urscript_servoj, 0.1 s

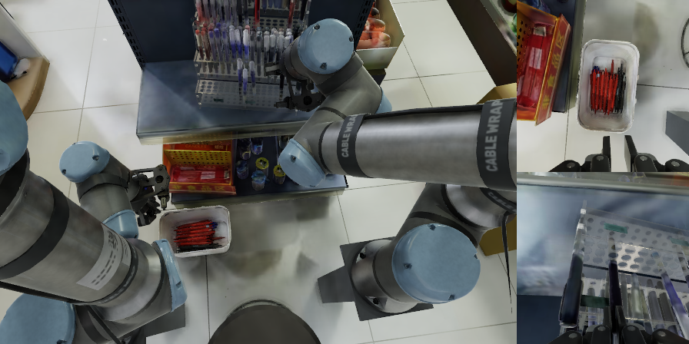R joints -47 -89 -140 -11 66 215, 502 -166 687, 62 1 -79, -3 100 0, 8. L joints -73 -97 -162 -11 85 104, 261 221 488, 2 -9 -100, -100 -6 -2, 16. Camera -21 -15 1250, 41 -6 -91, -15 -99 0
servoj([-0.8188, -1.5511, -2.4363, -0.1973, 1.1461, 3.7491]) # right
rq_move(233) # right
servoj([-1.2688, -1.6935, -2.8337, -0.1874, 1.4774, 1.8097]) # left
rq_move(208) # left

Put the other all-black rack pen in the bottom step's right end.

servoj([-0.8139, -1.5204, -2.4284, -0.2382, 1.1436, 3.7539]) # right
rq_move(189) # right
rq_move(186) # left
